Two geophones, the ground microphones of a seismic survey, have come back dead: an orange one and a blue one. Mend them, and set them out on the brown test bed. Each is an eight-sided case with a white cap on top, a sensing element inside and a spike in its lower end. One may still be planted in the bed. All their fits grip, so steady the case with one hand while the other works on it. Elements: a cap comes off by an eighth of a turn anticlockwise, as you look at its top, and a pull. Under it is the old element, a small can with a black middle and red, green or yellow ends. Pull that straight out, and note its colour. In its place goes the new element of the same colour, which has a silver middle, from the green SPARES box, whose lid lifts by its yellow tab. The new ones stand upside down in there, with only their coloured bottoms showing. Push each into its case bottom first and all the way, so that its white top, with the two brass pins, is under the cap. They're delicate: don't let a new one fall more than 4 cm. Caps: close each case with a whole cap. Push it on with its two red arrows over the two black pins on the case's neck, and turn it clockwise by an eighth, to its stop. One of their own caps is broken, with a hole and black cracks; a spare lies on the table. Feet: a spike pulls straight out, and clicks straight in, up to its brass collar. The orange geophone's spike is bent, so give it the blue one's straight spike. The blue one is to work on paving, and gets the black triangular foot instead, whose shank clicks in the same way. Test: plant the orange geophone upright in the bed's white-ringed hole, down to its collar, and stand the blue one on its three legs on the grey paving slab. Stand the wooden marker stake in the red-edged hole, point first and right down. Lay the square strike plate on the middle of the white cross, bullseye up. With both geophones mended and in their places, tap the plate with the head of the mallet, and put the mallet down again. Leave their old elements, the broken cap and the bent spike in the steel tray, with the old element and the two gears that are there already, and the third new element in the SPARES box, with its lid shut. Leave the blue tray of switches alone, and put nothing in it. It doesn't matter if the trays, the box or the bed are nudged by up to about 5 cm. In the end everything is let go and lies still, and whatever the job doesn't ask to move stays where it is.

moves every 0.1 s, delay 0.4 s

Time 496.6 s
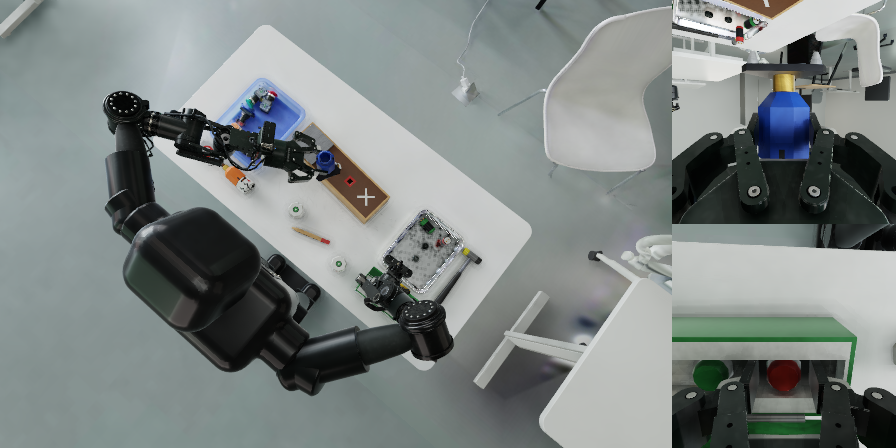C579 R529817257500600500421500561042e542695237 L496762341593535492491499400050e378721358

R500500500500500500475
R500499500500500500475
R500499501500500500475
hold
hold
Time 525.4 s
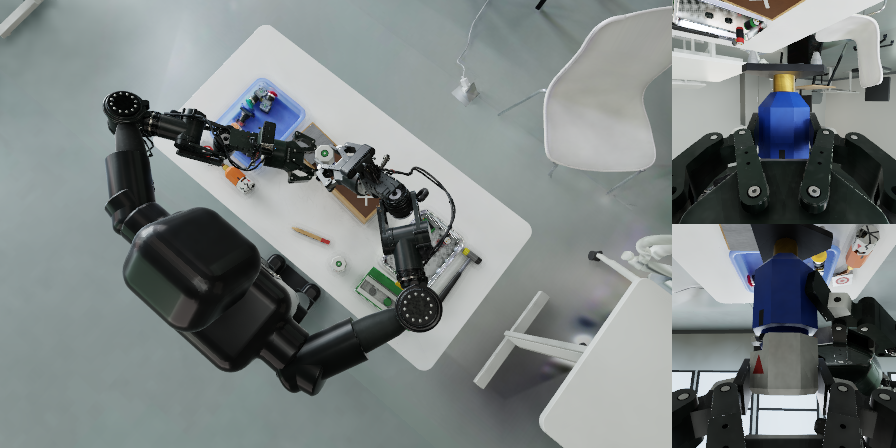C579 R492748344440554559431501428049e540701246 L496762341593535491491499400050e378721358

R500503499
R500503499
R500503499
R500503499
R500502499
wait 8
R500501500499506500490
R501501500499512500490
R501500498500514500490
R501501498500515500490
R501501498499515500490
R501501498499514500490
R501501498500514500490
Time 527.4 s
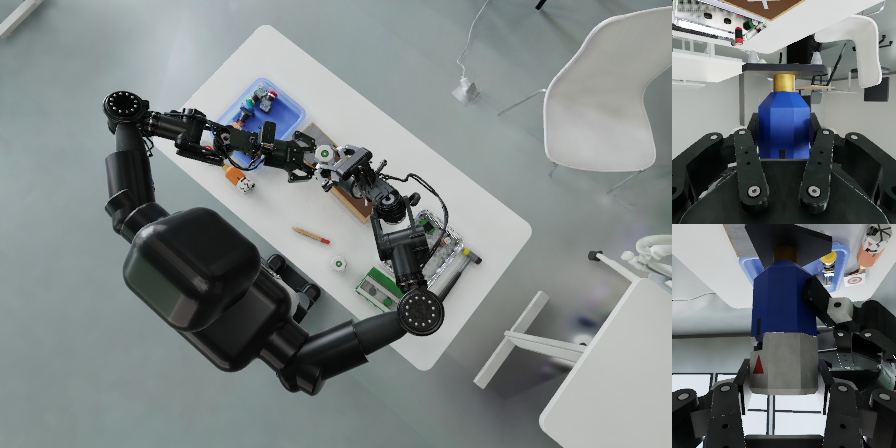C579 R492748344449554567421501439049e541702244 L496762342593535492492499400050e378721358

R500501498500514500490
R500501498499514500490
R500501499499514500490
R500501500500514500490
R500501500500514500490
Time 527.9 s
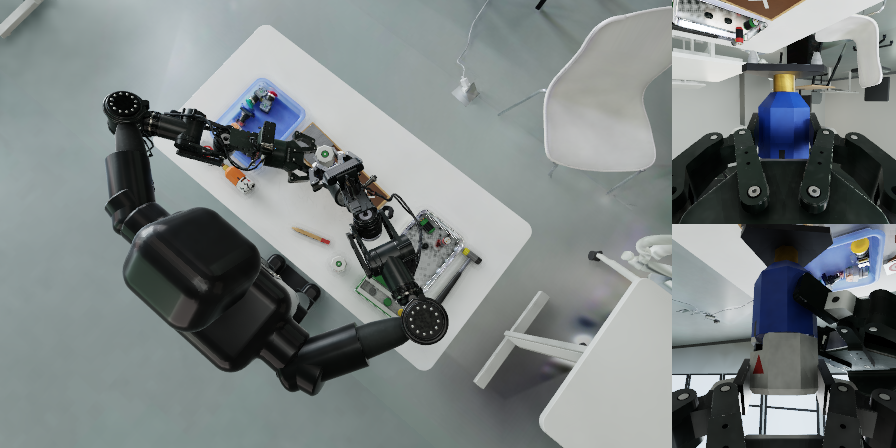C579 R493748344469554578407502462049e542702241 L496762341593535492491499400050e378721358

R500501499499515501490
R500501499499515501490
R499501500500514500490e469436523
R499500499500513498490
R499498499500507497490
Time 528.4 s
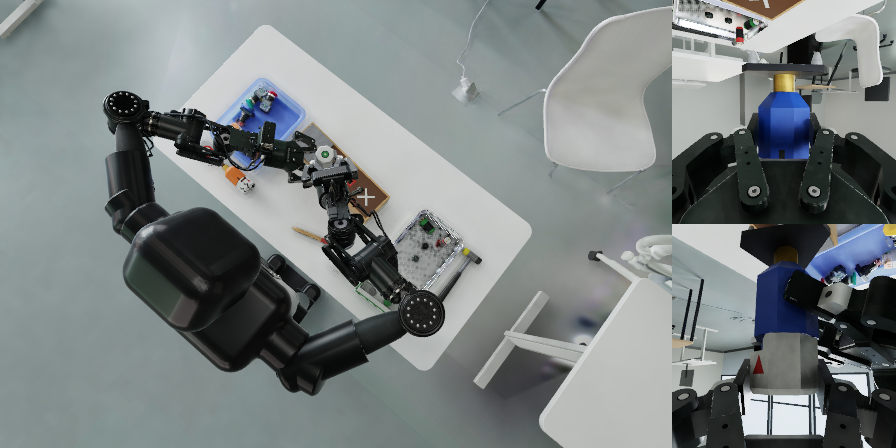C579 R494748344491554583401501489049e539699246 L496762341593535492491499400050e378721358

R498499500e487484505
Re495494501
hold
hold
hold
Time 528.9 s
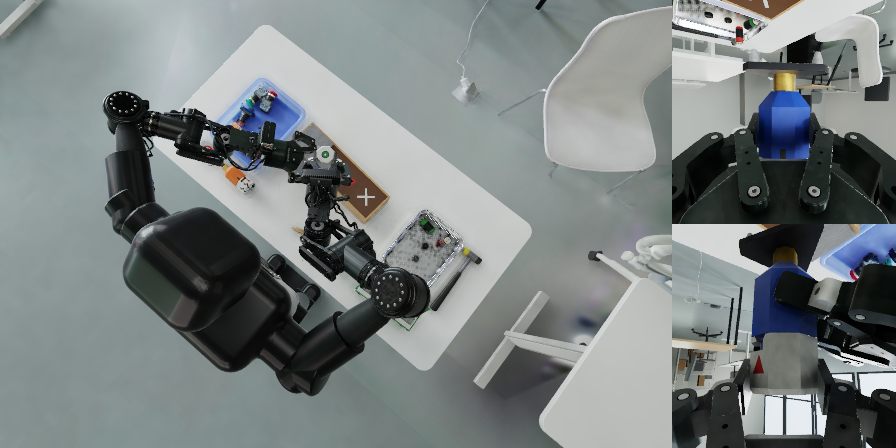C579 R494748344506554584400501506049e529682254 L496762341593535492492499400049e378721358

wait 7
R499501499499500500520
R499501499499500500520
R499501500499500501517
R499497502 L498505502
R501496501 L498505502
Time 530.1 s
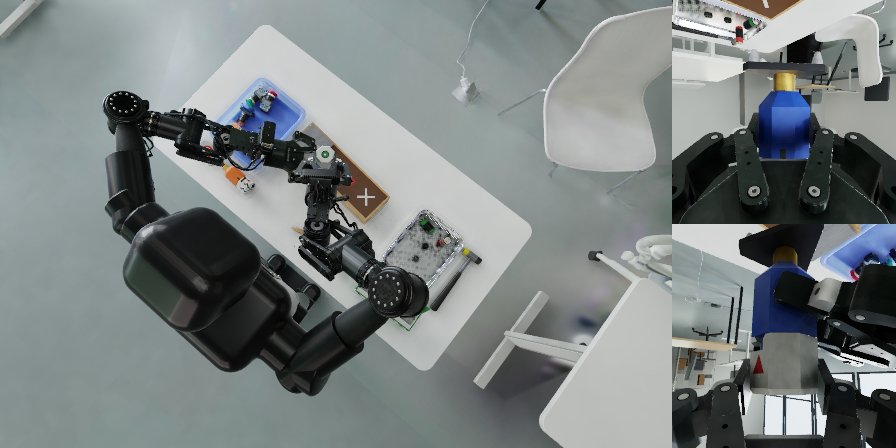C579 R494749344506554584400502506050e528681254 L496762341593535492491499400049e378721358

R501497501 L498504502
R501498501 L499502502
R500493500
R500488500
R503476498e492476486
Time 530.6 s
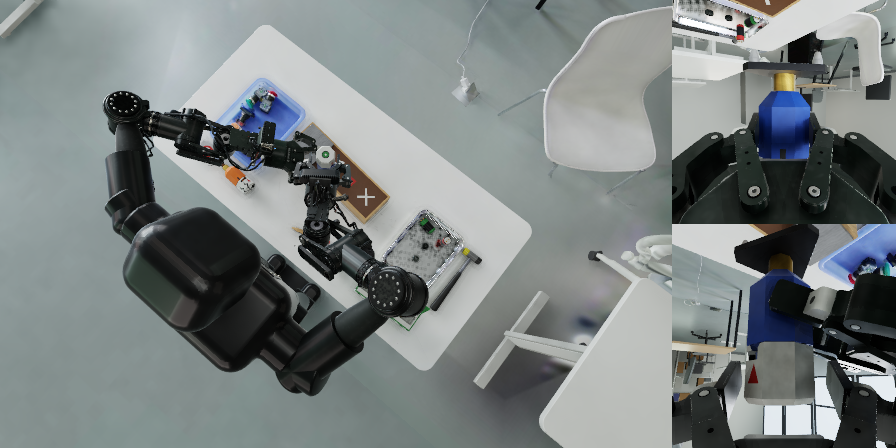C579 R494749344506555583400501506068e527680254 L496762341594534491491499400049e378721358

R506467494499500500500e490468478
R507470496
R514491490497501500500
R520510480494502501500e501490482
R523514478494503501500e499489482
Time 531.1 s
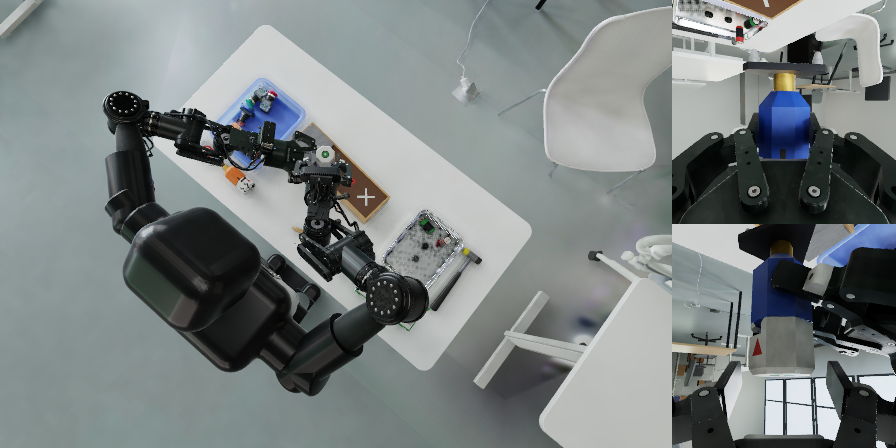C579 R494741342505557582400500506068e526675250 L496762341593535492491499400049e378721358

R522512478494502500500 L496508511500498500490
R523514477493502500500 L492515522
R522514478494503501500 L489519526500496501490
R522514478494503501500e503496484 L490519527500496501490
R523516477493502501500e502496483 L490520526500497500490
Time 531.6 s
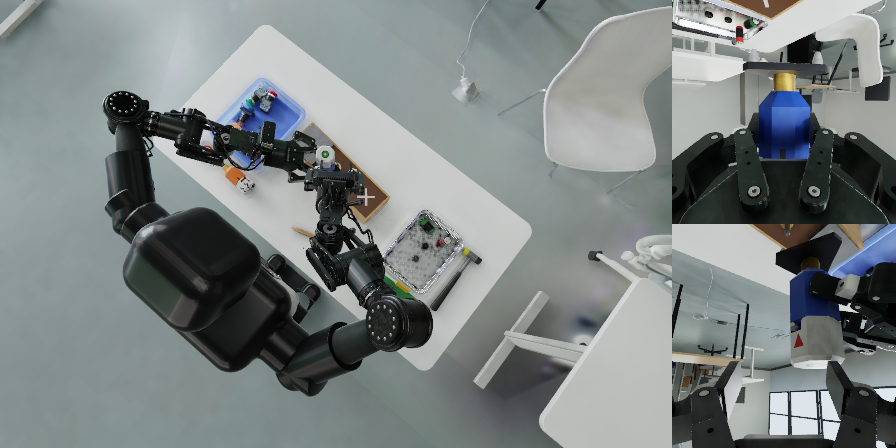C579 R503743334507564577400500509068e526669240 L496762342594534492492499400049e377721358

R522514478493502501500 L490519527500496500490
R522514478493502501500 L489519525500496501490
R522515477493502501500 L490519526500497501490
R522514478494503502500 L490519525500497501490
R522515478494503502500 L491519524500497500490
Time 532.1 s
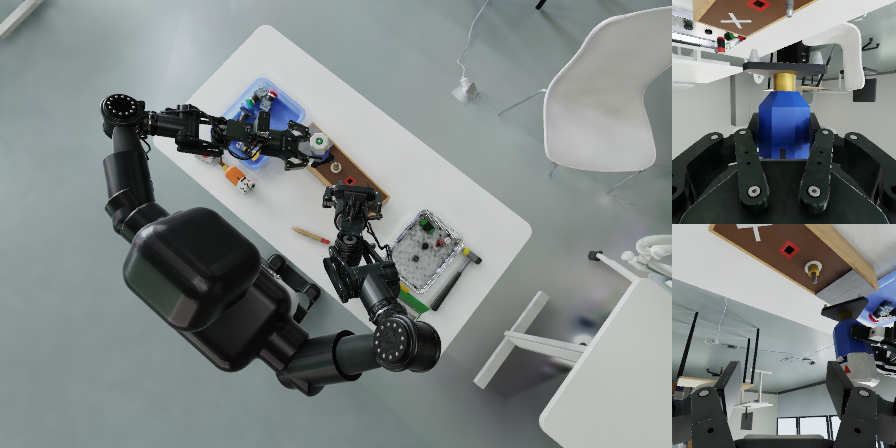C579 R514751322509573568401500513068e529668232 L491772356594534498498499400049e374723357

R522515478494502501500 L492519522500497500490
R520513480494502501500 L492518521500497501490
R513508487496502501500 L495512512
R506503495 L498513505
R501502498 L500515501
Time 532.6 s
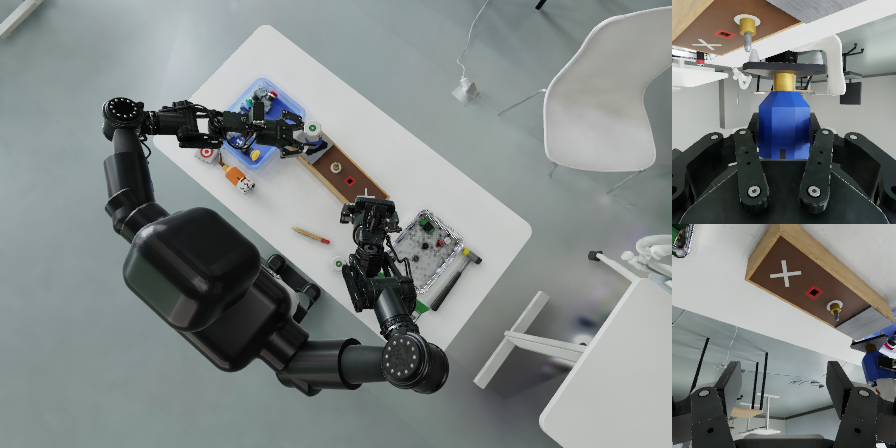C579 R525759311510580559401501515068e532670225 L486781369594535503503500400049e374726356

R501501499 L500516500499499500490
L500513500
L500510500
L500509500
L501508499
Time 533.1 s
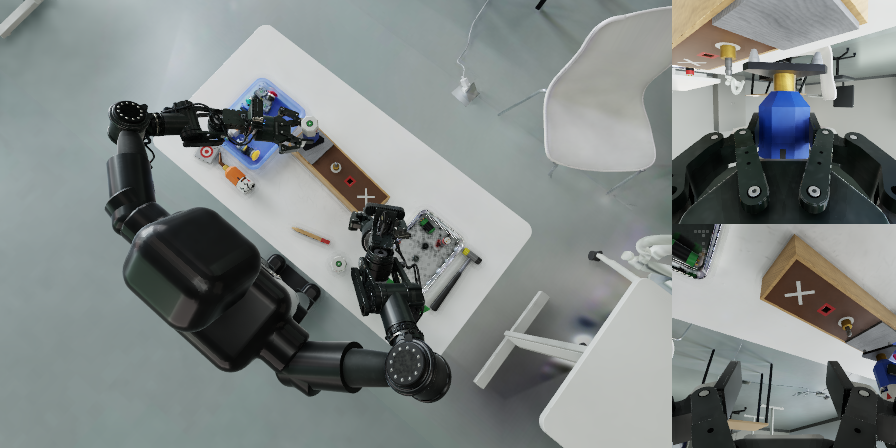C579 R528761308510582556401500517068e533671223 L484788374593536505505500400049e376729355

L501508499
L501508499
L500506499
L500503498
L501501498
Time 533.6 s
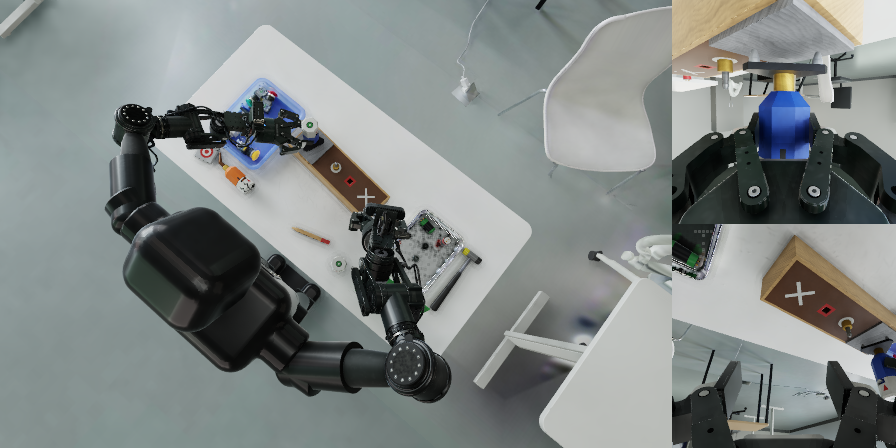C579 R528761307510582556401500517068e533671223 L484792375593536505506499400049e377732355

L501501498
L501501497
L500501498
hold
hold
hold
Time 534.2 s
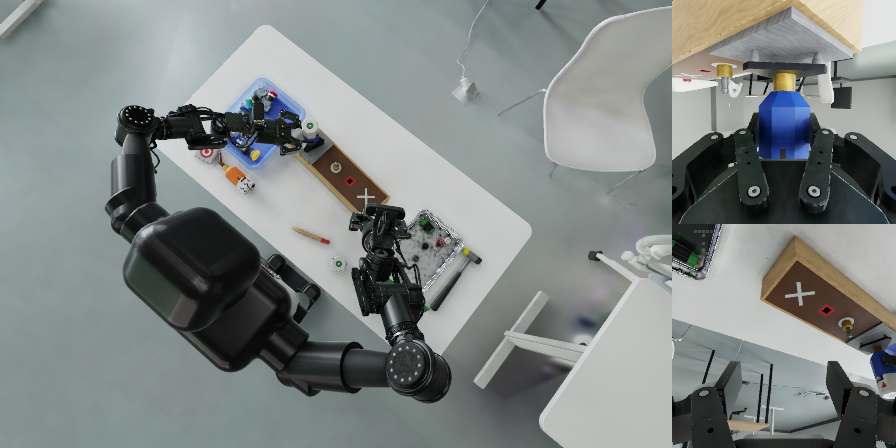C579 R528761307510582556401500517068e533671222 L484793375593536505506499400049e378733355

L500501499500500500518
L500500499500500500518
L500500500500500500515
hold
hold
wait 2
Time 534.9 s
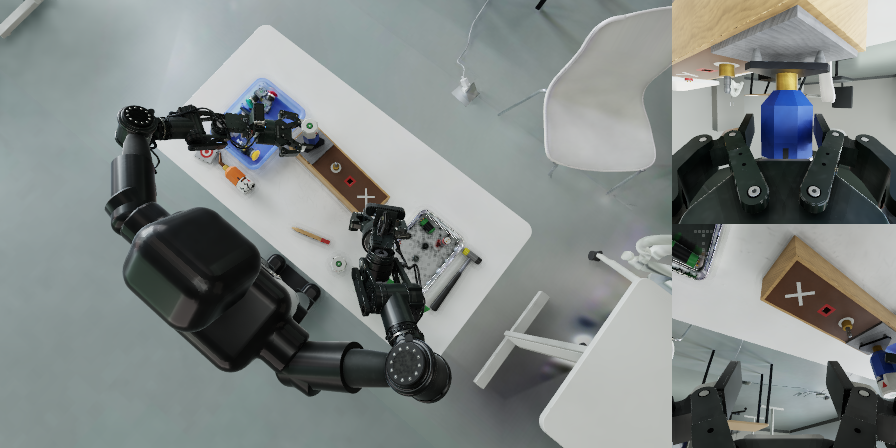C579 R528761307510582556401500517068e533671222 L484793374593535505505499400065e377732355

L486481499
L472462499500500501500
L469471503504503508500
L472489504507506515500
L478501502507508517500
L483505502507508516500
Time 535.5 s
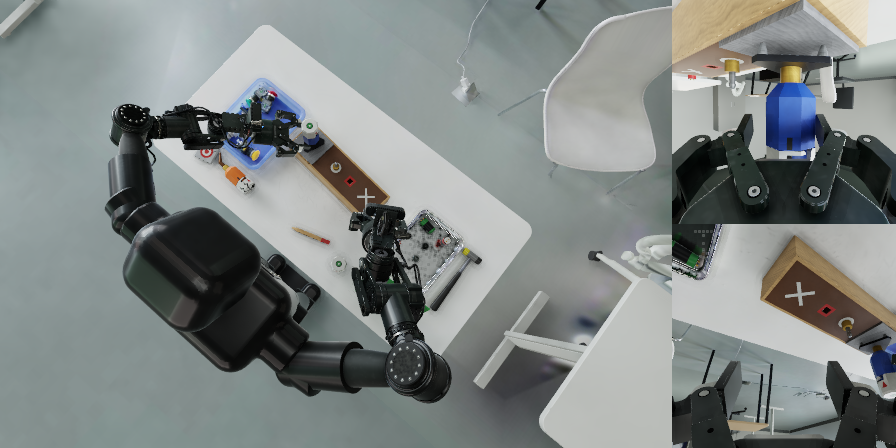C579 R528761307510582556401500517068e533671222 L477786373592538504504500400065e373727355

L485507501506507516500
L485507501506507516500
L484507500507508516500
L484508499507508516500
L482508496506508516500
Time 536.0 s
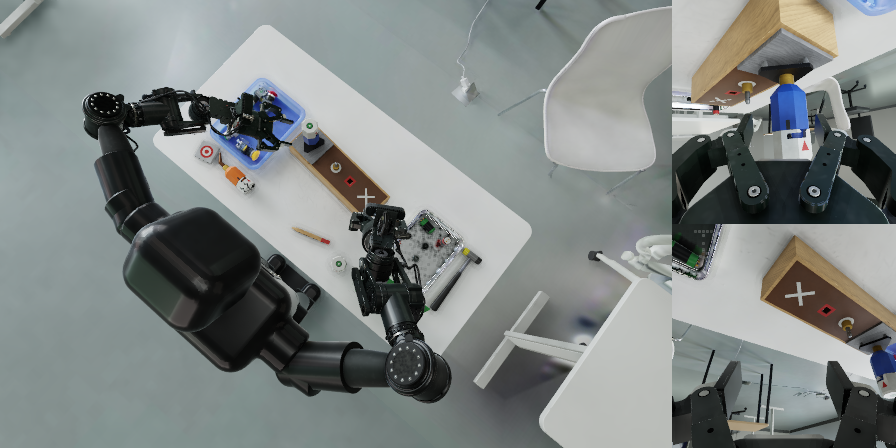C579 R528761307510582556401500517068e533671222 L467788373578562498491509401065e368715355

L482508494506508516500
L481508491506509516500
L480509489506509516500
L477509487506508517500
L476509485506508517500
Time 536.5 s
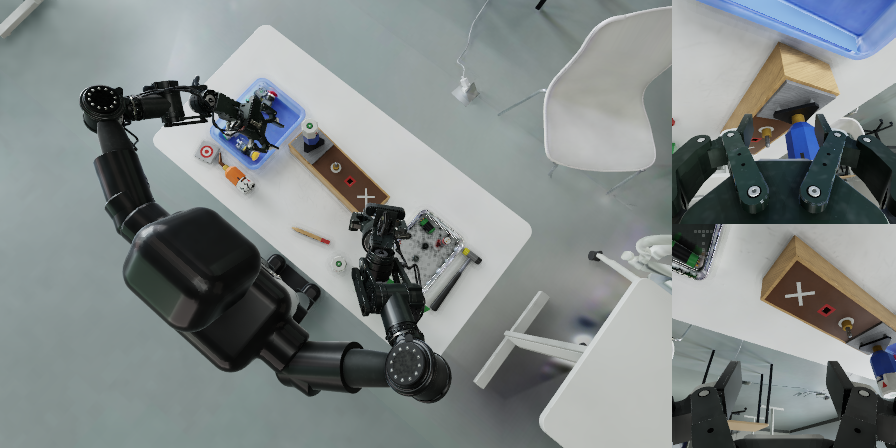C579 R528761307510582556401500517068e533671222 L456794372555584497473514405065e371710356

L475509483506509516500
L473509481505509516500e514485503
L485505487503505509500e513485502
L487502490504505508500
L477506486505507513500
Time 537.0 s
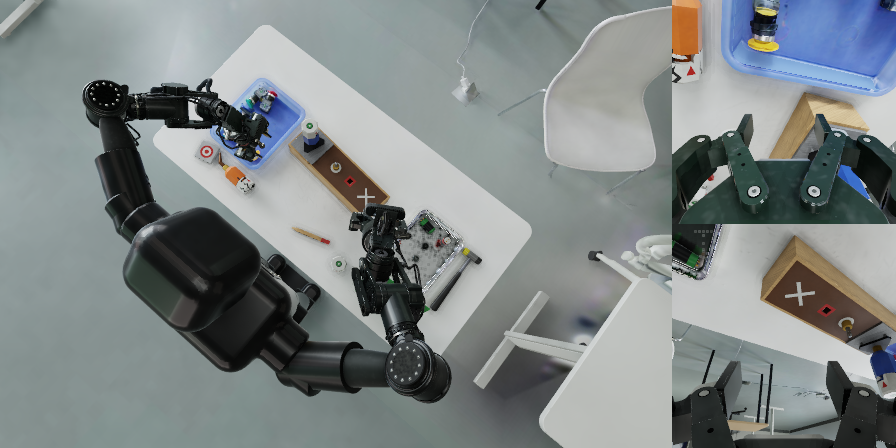C579 R528761307510582556401500517068e533671222 L443800366526597502455514412065e375706358

L482506486503506510500
L485505487503505509500e517491502
L481506488504505511500e521490502
L484504487504507510500
L492502493502504505500
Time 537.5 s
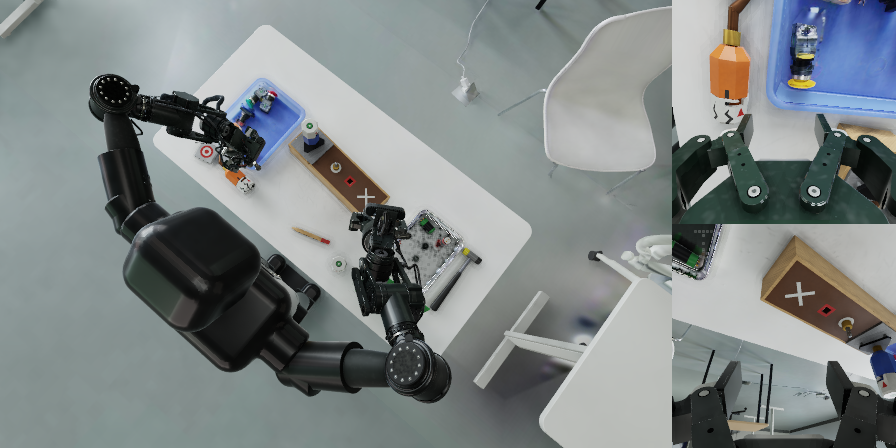C579 R528761307510582556401500517068e533671222 L432803359506600506445509417065e381702358

L492503493501503504500
L490504493502503505500e517493500
L490504491501503506500e520491499
L495501496502503504500
L496501497502502503500
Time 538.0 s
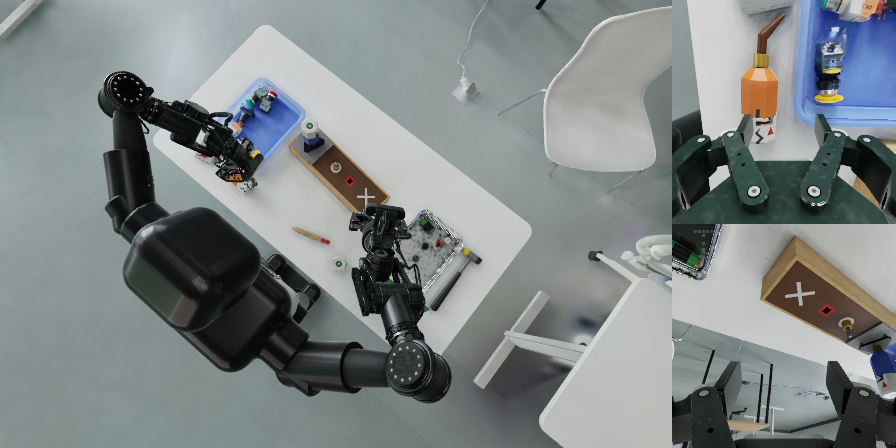C579 R528761307510582556401500517068e533671222 L424805355492599512438505421065e387700359

L494502495501502503500
L494502494500502503500e517492498
L494502494500502504500e520490497
L498500499502502502500
hold
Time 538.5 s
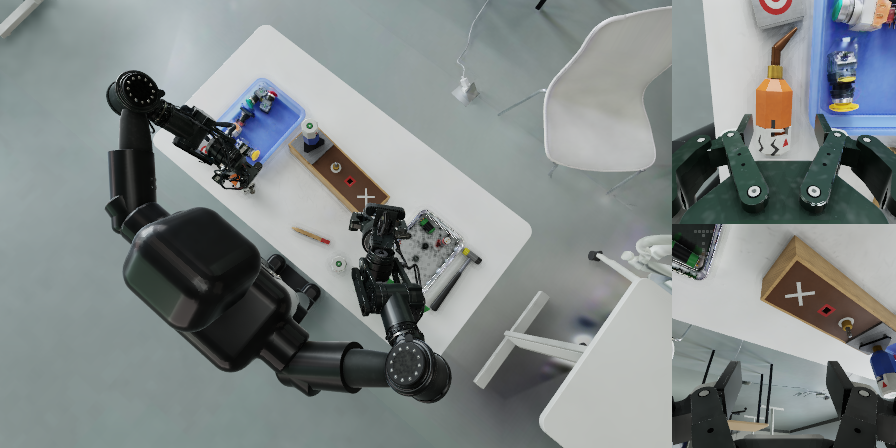C579 R528761307510582556401500517068e533671222 L419807352485598515435501424065e394699359

L499500498e505497499
Le505496499
hold
hold
hold
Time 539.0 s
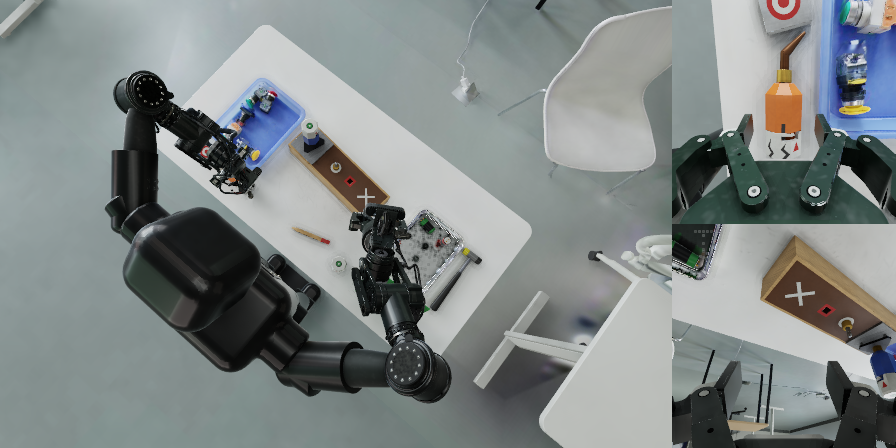C579 R528761307510582556401500517068e533671222 L418808351482597516434500424065e398697358

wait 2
L499513501500501501494
L497523503500501501494
L494525502
L496515501e515503498
L497512501e518500497
L500511504
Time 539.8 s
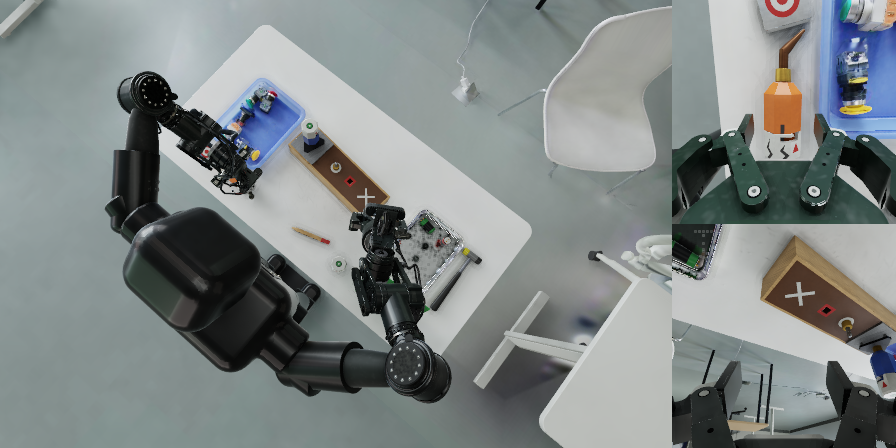C579 R528761307510582556401500517068e533671222 L418813352482597517433500425060e401699358

L499511502
L498510500
L499509501
L499508501e511502498
L498508501e512502497
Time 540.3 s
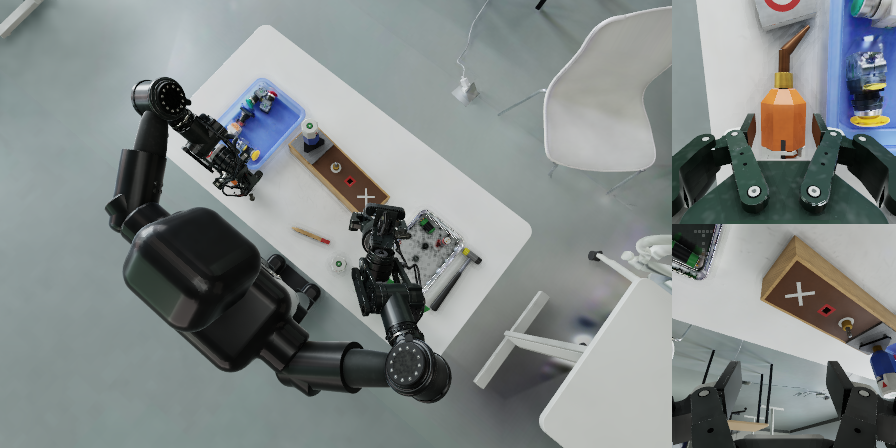C579 R528761307510582556401500517068e533671222 L417819352482597516433500425060e406702358

L500507503
L500506502
L499503500
hold
hold
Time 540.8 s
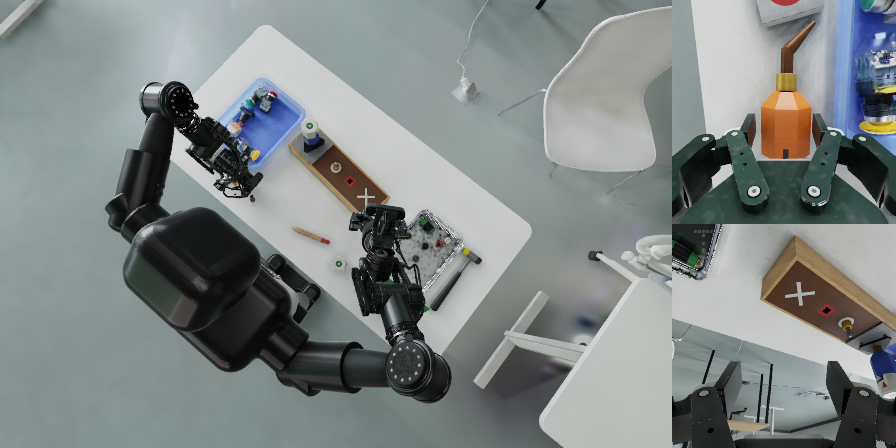C579 R528761307510582556401500517068e533671222 L416823352482597516433500425060e409704358

hold
R491510507505494500474 L499500501500500500460
R481519515509487499474 L499500501500500500460
R484518506505491501483 L499500500500500500460
R484519507505491501500 L500486500500500500460
R480521514509488500500 L501471501500499500460
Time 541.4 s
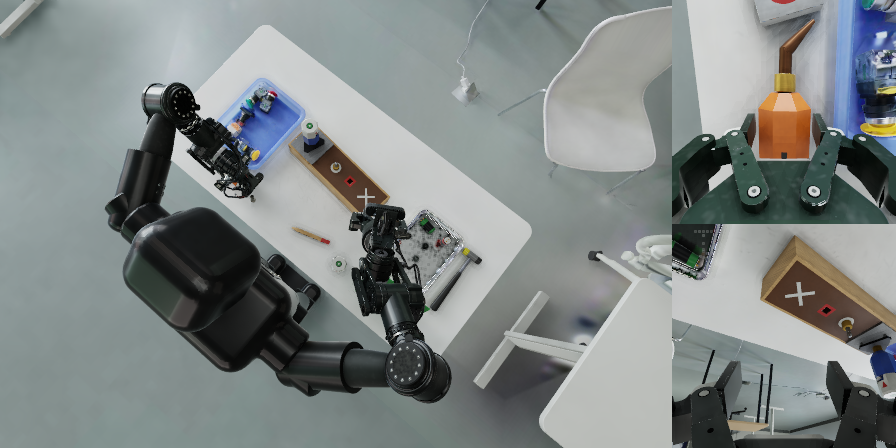C579 R528761310509580560401501514059e534673224 L416824352482597516433500425049e409704358

R484519507505492501500 L503477503
R486518506505493502500 L514480505499498494490e494477496
R483518512509491502500 L522477503496497490490e488474496
R484520508507492502500 L523478506498497491490
R483520509508492503500 L525481507497496490490
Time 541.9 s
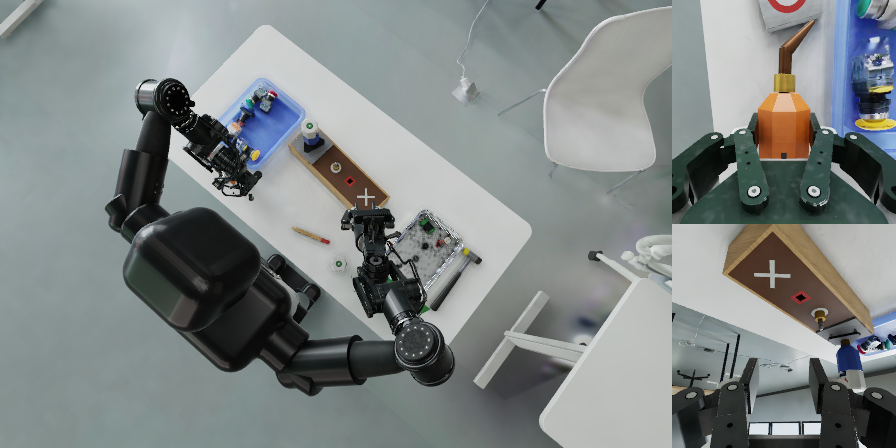C579 R519770315497572570400500495042e538681230 L417817352482597516434500425049e407699357

R481521513510492503500 L530482504495496487490
R483521509507494503500 L528484507497496488490
R482522510508494503500e505537512 L527484507496496489490
R479523515512493503500e504548511 L530482506495495487490
R481523512509495504500 L527483507497496488490
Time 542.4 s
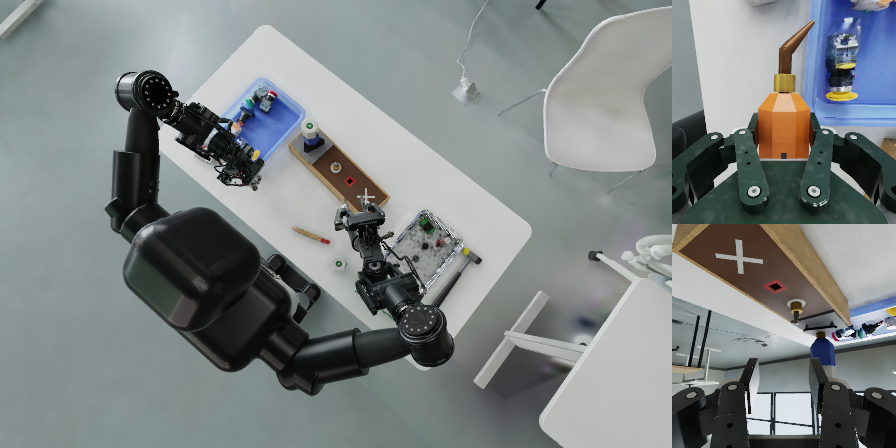C579 R511778322483557580402500480042e541693236 L428807353498600507439505421049e401690356

R480523512509496504500 L525484505496496489490
R477522516511495503500 L528484504495496489490
R477525514510495503500e493554502 L528484506496496489490
R486514508506498502500e497538491 L529484504496495487490
R497508501 L532483503494494485490
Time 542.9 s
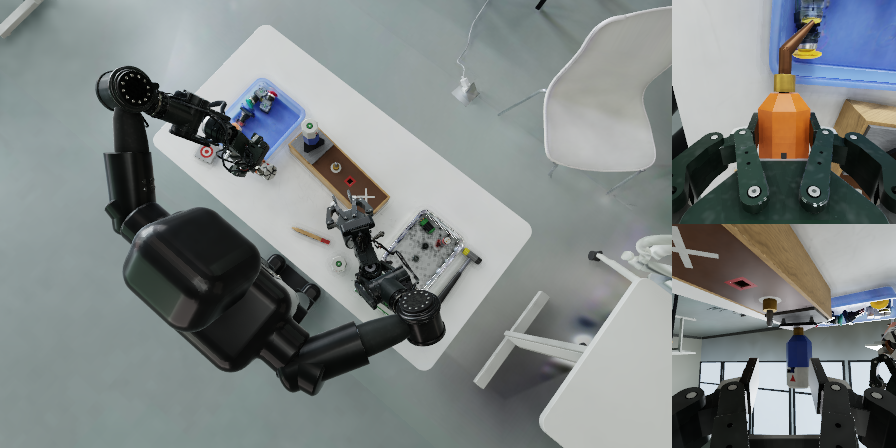C579 R502787329472540587405500470042e542711242 L441800354518598499445509417049e393687356

L522488502496496489490
Re502508489 L522489502496496489490
Re503510486 L530486498493495485490
R503500499 L534485498493494483490
L531487497493493483490
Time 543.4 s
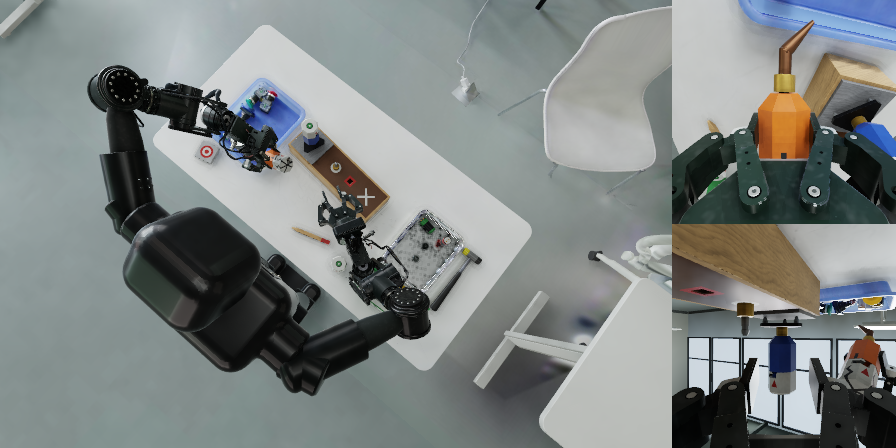C579 R496794333468532589406501466042e541726243 L455793356538592494454513412049e389689356

L529490495493493483490
Re501510487 L527491494493494483490
Re501512485 L525494491492494484490
R502501499 L525495489492494484490
L525497486493494483490
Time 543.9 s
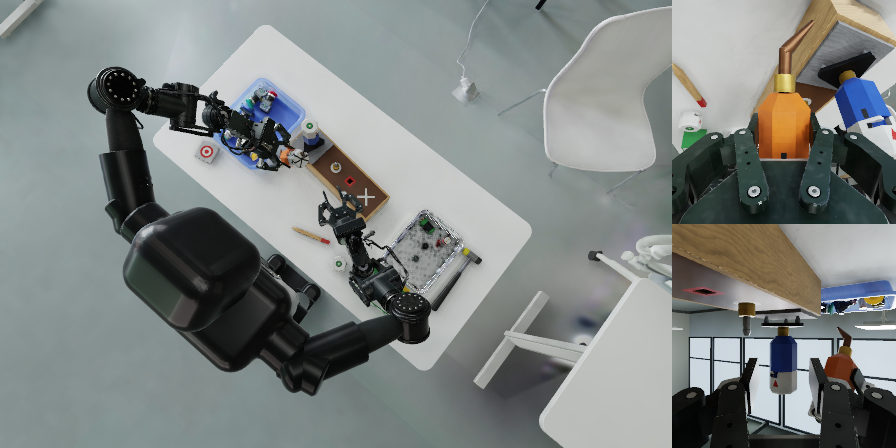C579 R497793333468532589406501466042e541728240 L471786353564576488467513406049e387694357

L524498486493494483490
L521499485492496485490
Re500508490 L518499487493497488490
Re500508490 L515499490495497490490
L509499493498498494490e497519500
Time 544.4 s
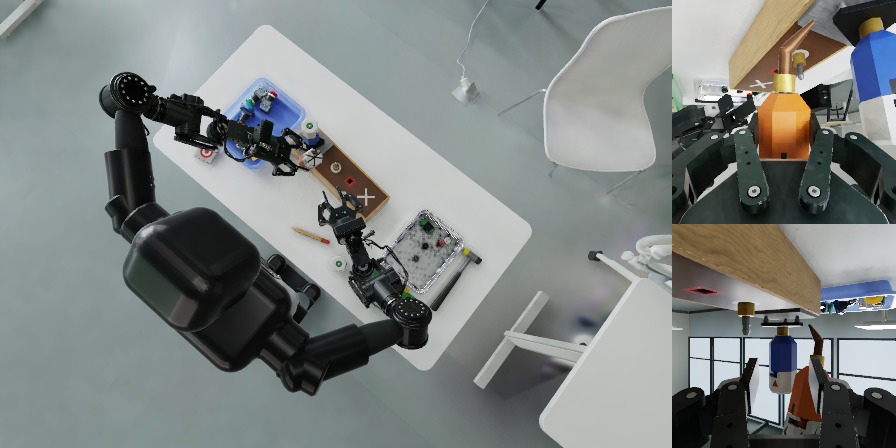C579 R497793333468532589406501466042e541731237 L484783348585551488482509402049e388704360

L507499495498499495490e495518499
L507498497497498494490
L508499496498498495490
L508498494498498495490
Re500506494 L508497495498499494490e496518497
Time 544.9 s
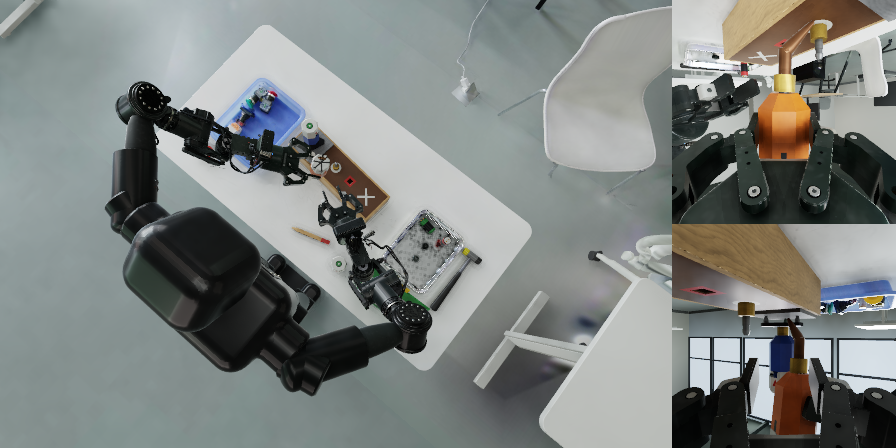C579 R496793333468532589406501466042e541732235 L491782344593536489487503401049e390715360

Re499506493 L508497495498499495490e494520497
L505500497497498496490
L503499498498499497490
L502498499
L502497499
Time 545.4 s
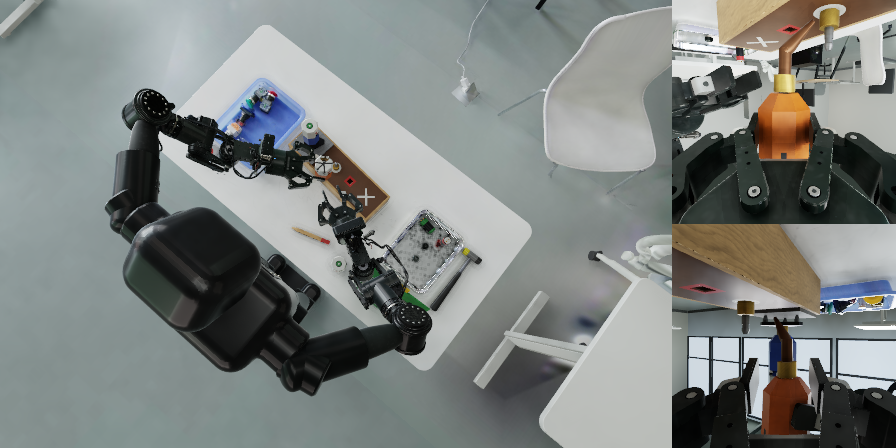C579 R497793333468532589406501466042e541733234 L494782342596528491490501400049e390721359

L502497500
L502497500
L501498500
L501498499
hold
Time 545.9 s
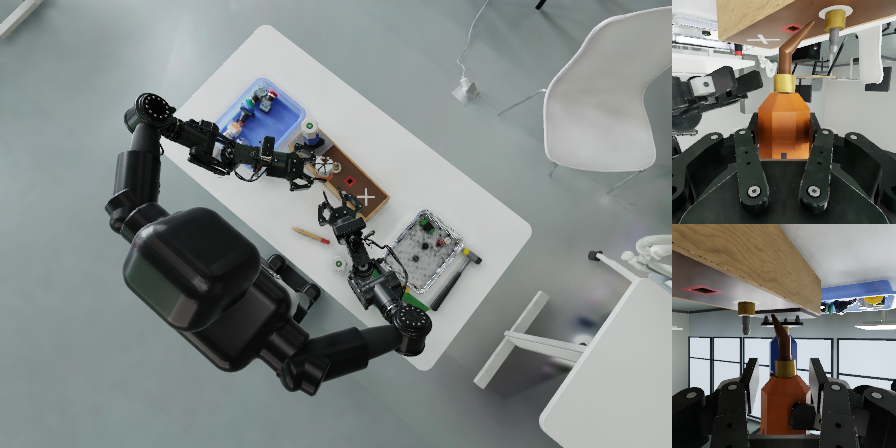C579 R497793333468532589406501466042e541734234 L495782342596526492491499400049e389724359

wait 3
R496500510
R493500517
R491499519
R495499512
R496499510
R496500510
R495499510
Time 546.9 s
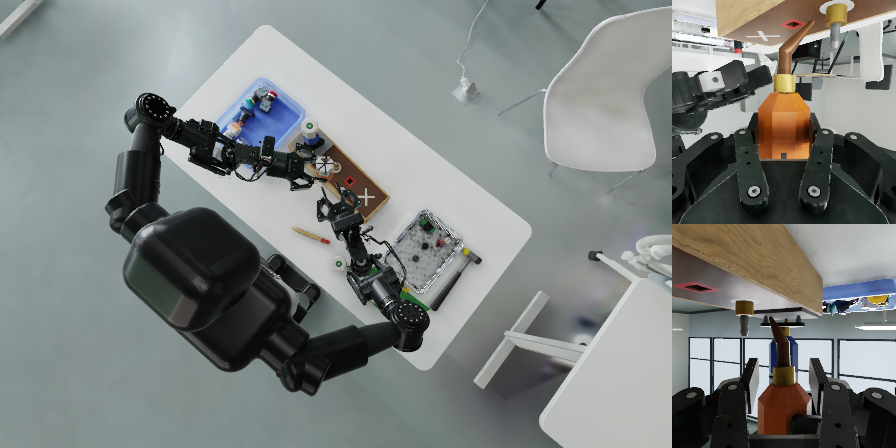C579 R495794337469532589406501467042e540735236 L495782342596525491491500400049e389724359

R496499509
R497499508
R497500508
R497500508500499500500
R497499507
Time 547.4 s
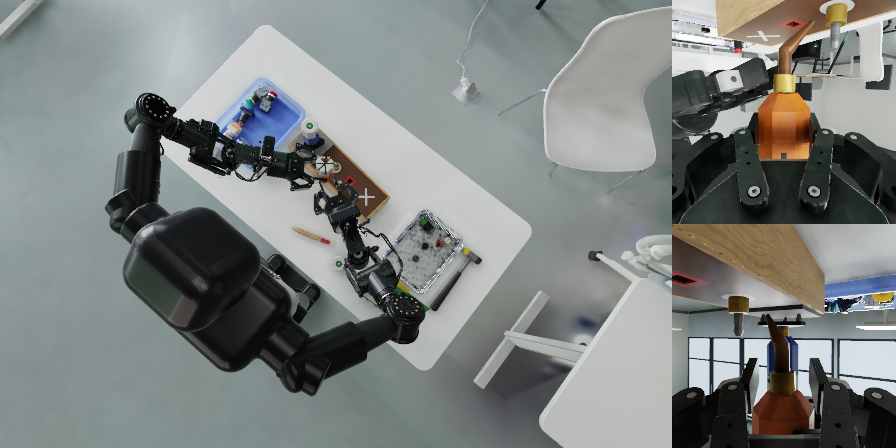C579 R493794342468532589406501466042e538736240 L495782342596525491491500400049e389724359

R499499504
R499499502
hold
hold
R499500501500500500460
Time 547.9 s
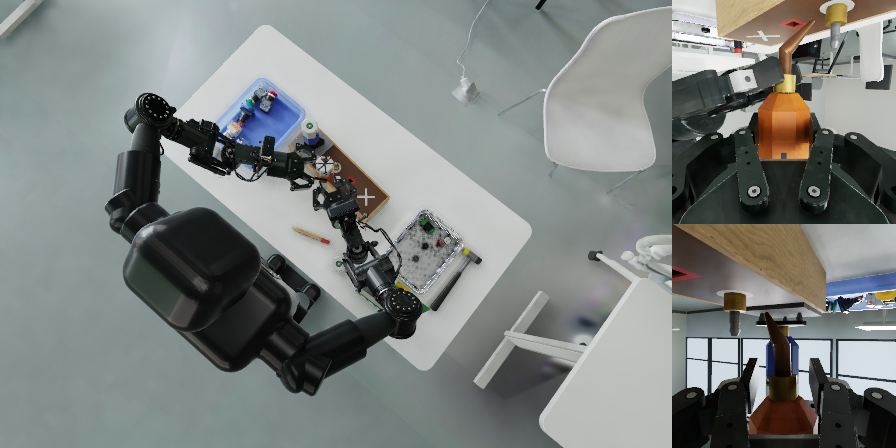C579 R492794345468532589406501466042e537737242 L495782342596525491491500400049e389724359

R499500501500500500460
R500500501500500500472
R500500500500500500479
R500500500500500500479
R500500500500500500479
L500494500
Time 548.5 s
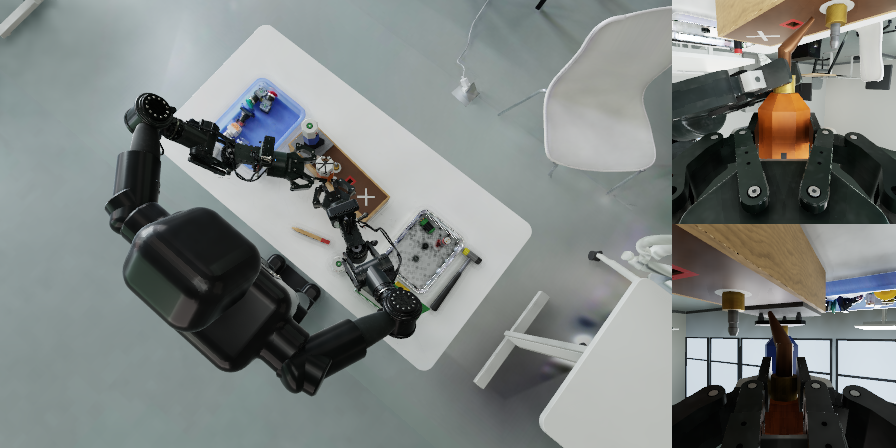C579 R492794345468532589406501465022e537737243 L495782342596525492491500400049e389724359

L500489500
L500486500
L499493500
L500494502e490503499
L500494502e489504498
L498493501
L497495502
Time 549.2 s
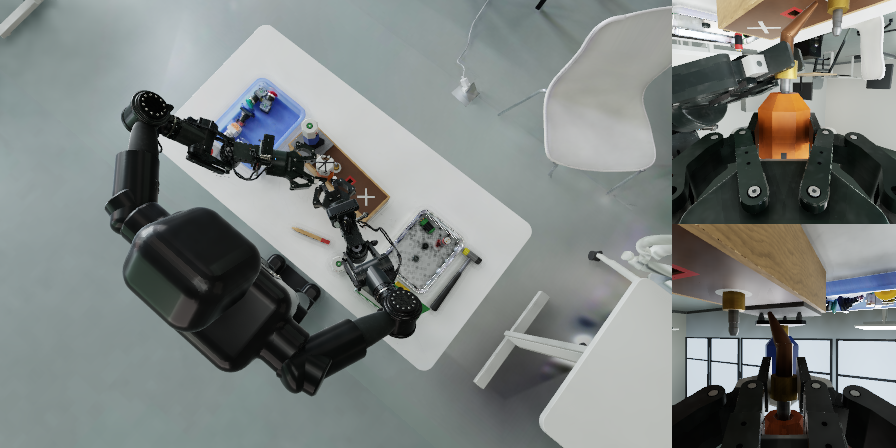C579 R492794345468532589406501466022e537737243 L495778341597525491491500400050e388722359

L499494503
L499496503
L499498502
L499500502
L499501502
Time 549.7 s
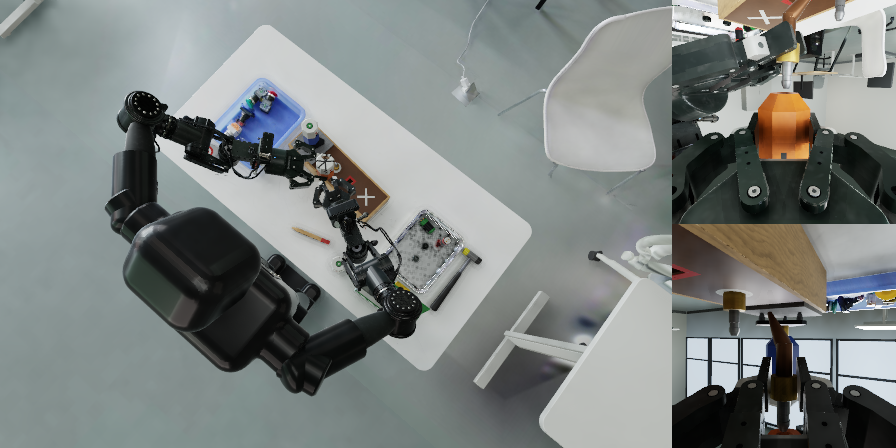C579 R492794345468532589406501466022e537737243 L496774341596525491491500400050e385722359

L499501502
L499501503
L499501502
hold
hold
hold
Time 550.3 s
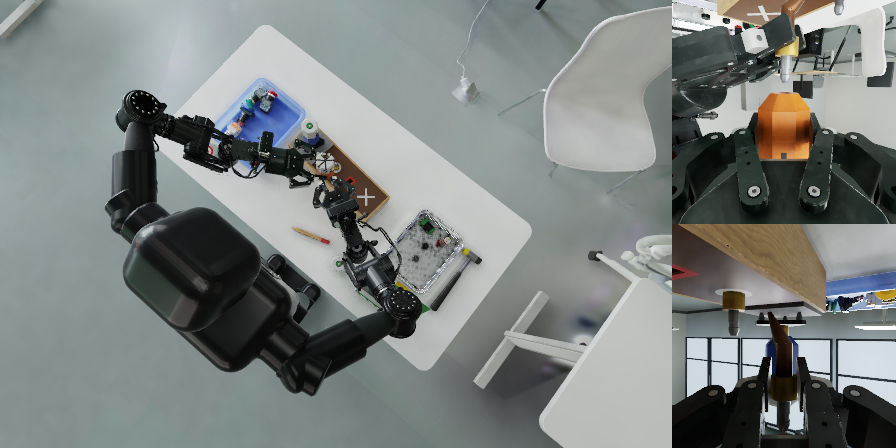C579 R492794345468532589406501466022e537736242 L495773341597525491491500400050e385721359

R514498494496500499490
R527497488492500497490
R539494486491501495490
R526495491494501497490
R526495492494501497490
R529496487492500497490
R538494486491501496490
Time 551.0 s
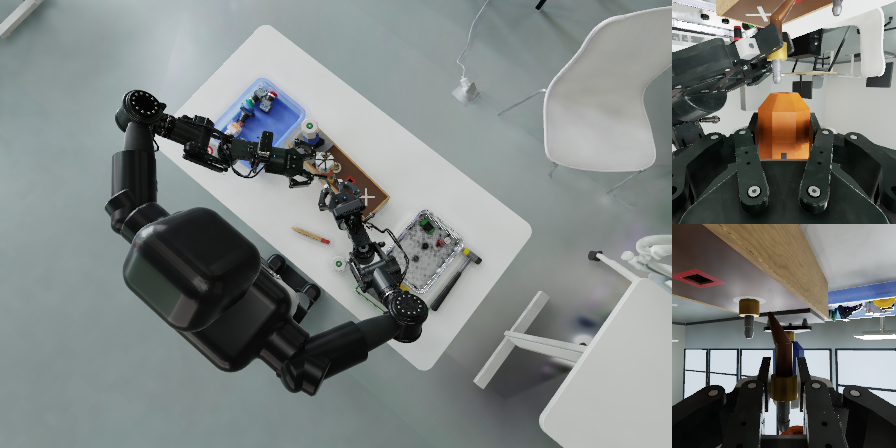C579 R499793340468541585406500465022e540731239 L495774341597525491491500400049e385721359

R526496491494501497490
R525496491494501497490
R529499485491501496490
R538497483491502495490
R525497489494501497490
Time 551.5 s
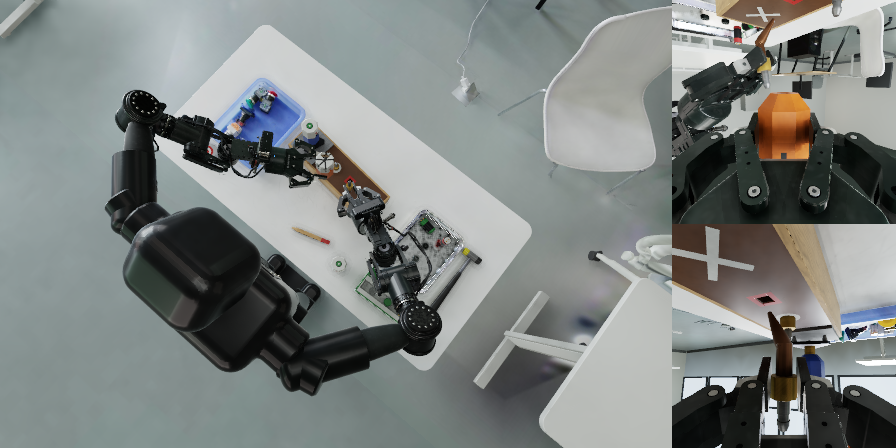C579 R512791335470553579406500465022e544721234 L495774342596525491491500400049e385721359

R524500487494501497490
R526503480492501496490
R533504477490501495490
R522501486494501497490
R520502485495501497490
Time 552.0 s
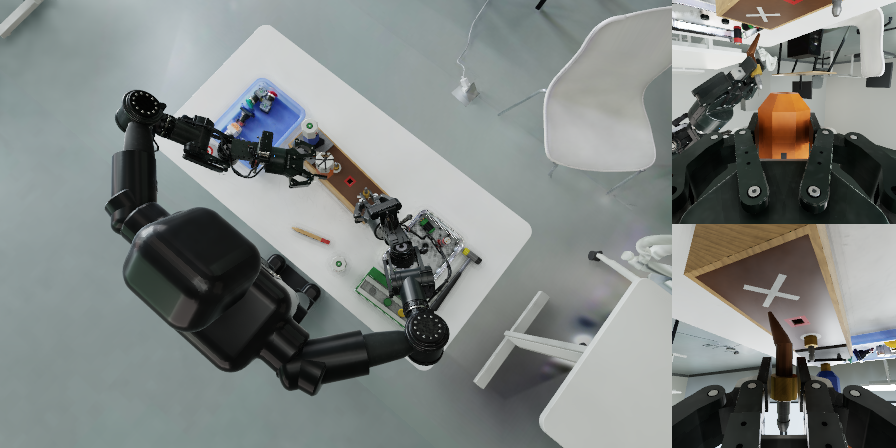C579 R523792327473565571407499464022e546714230 L495774342596525491491500400049e385721359

R521507476492501497490
R527509472490501496490
R518504484494501497490
R516506483495501497490
R516511475493501497490
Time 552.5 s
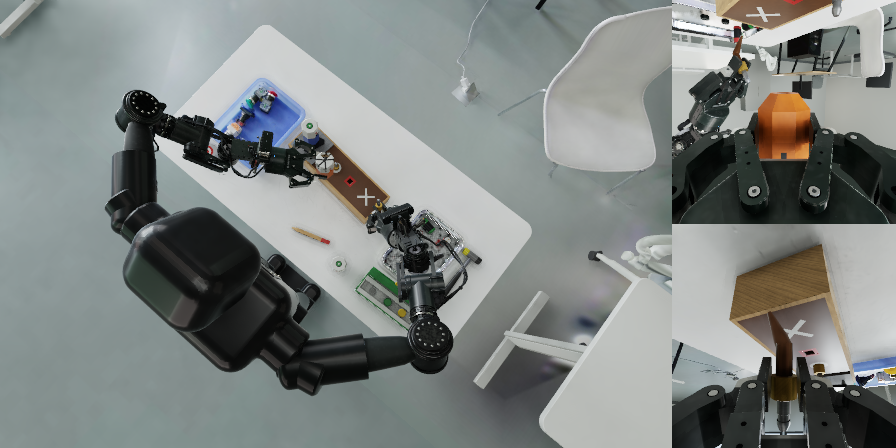C579 R534795316477576560406500465022e546709227 L495774342596525491491500400049e385721359

R520514469491501496490
R514507482494501497490
R514507482494501498490
R515510475493500497490
R519514469492501496490
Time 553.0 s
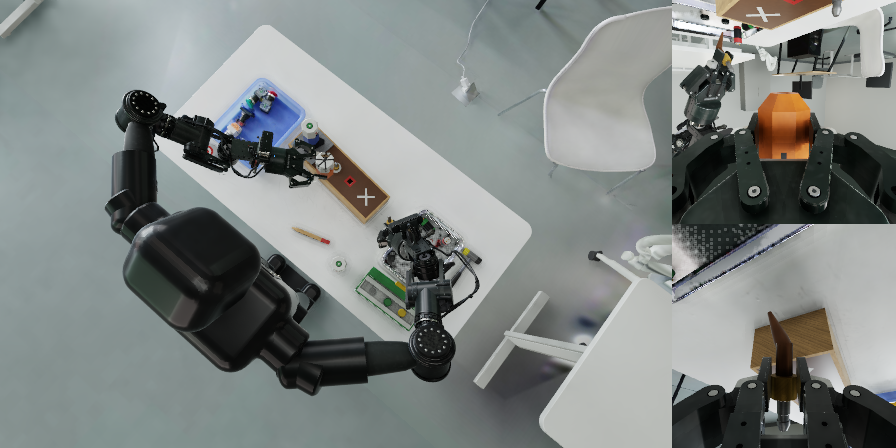C579 R542800304482585549406500465022e547707224 L495774342596525491491500400049e385721359

R512508481495501498490
R512512482495501498490
R514519478493501497490
R513522475493501497490
R507513486496500499490
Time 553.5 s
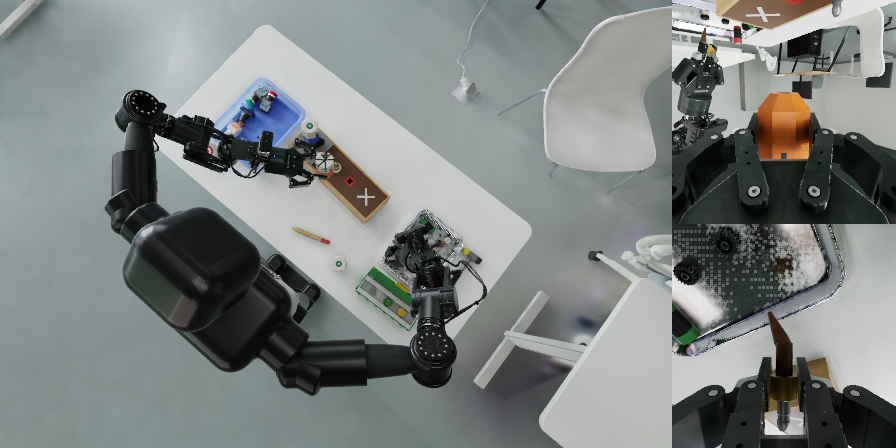C579 R549805292485591539406500465022e547706222 L495774342596525491491500400049e385721359

R504514495
R502518500
R501519499
R501515499
R501512499
